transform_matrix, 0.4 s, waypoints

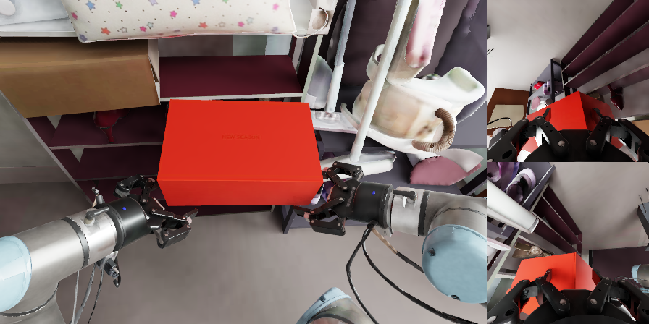R 363 -181 624, 53 70 -47, -83 54 -14, 88. L 369 72 622, 60 -59 -53, 75 64 14, 88. Camera 76 0 1121, 59 -10 -80, -11 -99 5
right matrix: -0.155 -0.832 0.533 0.363 -0.468 0.537 0.702 -0.181 -0.870 -0.141 -0.473 0.624; gripper: 0.088
left matrix: -0.257 0.754 0.605 0.369 0.486 0.642 -0.593 0.072 -0.835 0.142 -0.532 0.622; gripper: 0.088

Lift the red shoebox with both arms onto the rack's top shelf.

right matrix: -0.184 -0.747 0.639 0.390 -0.412 0.648 0.640 -0.186 -0.892 -0.146 -0.427 0.714; gripper: 0.087
left matrix: -0.317 0.588 0.744 0.383 0.390 0.796 -0.462 0.047 -0.864 0.144 -0.482 0.713
